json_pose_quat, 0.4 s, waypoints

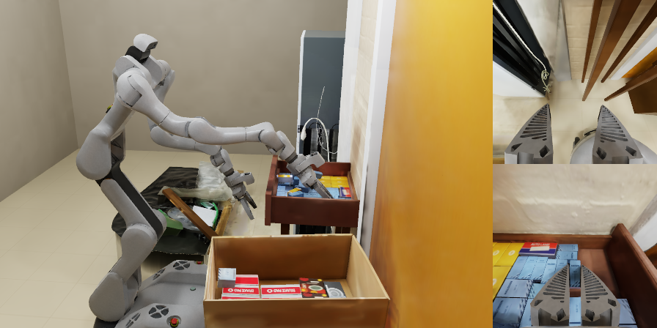R 814 -86 16, 68 2 -73, 3 -100 0, 26. L 446 243 -227, 50 1 -87, 0 -100 -1, 119. Base. Camera 700 -1860 811, -13 93 -34, 99 14 0
{"right": {"position": [0.814, -0.086, 0.016], "rotation": [0.005, -0.930, -0.014, -0.366], "gripper": 0.026}, "left": {"position": [0.446, 0.243, -0.227], "rotation": [0.004, -0.966, 0.000, -0.257], "gripper": 0.119}, "base": [0.000, 0.000, 0.000]}

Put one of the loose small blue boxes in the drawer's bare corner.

{"right": {"position": [0.818, -0.085, 0.008], "rotation": [0.004, -0.929, -0.014, -0.369], "gripper": 0.021}, "left": {"position": [0.446, 0.243, -0.228]}}
